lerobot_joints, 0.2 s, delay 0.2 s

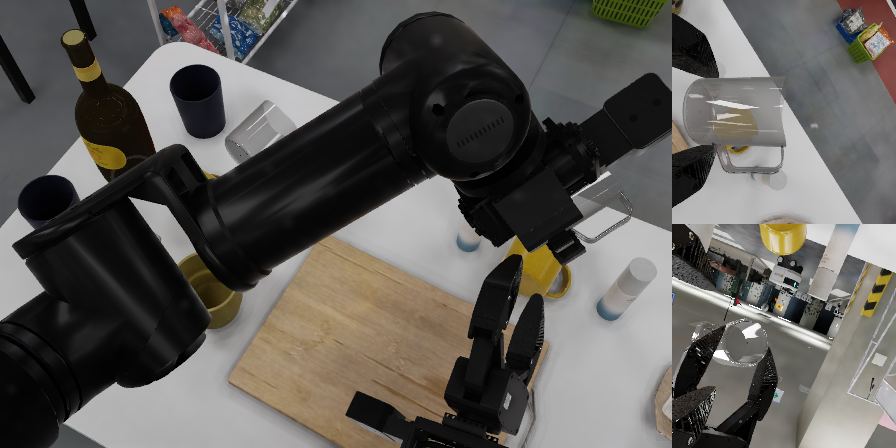R joints -8 -8 44 -89 109 41 5, 559 -44 201, 98 8 16, -18 39 90, 92. L joints -71 0 -42 -61 72 83 45, 625 -29 210, 54 -11 -84, -50 -84 -21, 65. Camera 183 -15 837, 45 24 -86, 47 -88 0
{"right_j1.pos": -7.9, "right_j2.pos": -7.9, "right_j3.pos": 44.4, "right_j4.pos": -88.5, "right_j5.pos": 109.2, "right_j6.pos": 41.0, "right_j7.pos": 4.9, "right_grip.pos": 100, "left_j1.pos": -71.1, "left_j2.pos": -0.3, "left_j3.pos": -42.1, "left_j4.pos": -61.1, "left_j5.pos": 71.9, "left_j6.pos": 83.0, "left_j7.pos": 45.4, "left_grip.pos": 71}

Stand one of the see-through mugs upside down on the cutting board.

{"right_j1.pos": -12.3, "right_j2.pos": -7.5, "right_j3.pos": 49.9, "right_j4.pos": -82.4, "right_j5.pos": 115.4, "right_j6.pos": 48.2, "right_j7.pos": 10.7, "right_grip.pos": 100, "left_j1.pos": -68.6, "left_j2.pos": 0.2, "left_j3.pos": -40.6, "left_j4.pos": -62.5, "left_j5.pos": 82.8, "left_j6.pos": 79.7, "left_j7.pos": 58.7, "left_grip.pos": 26}
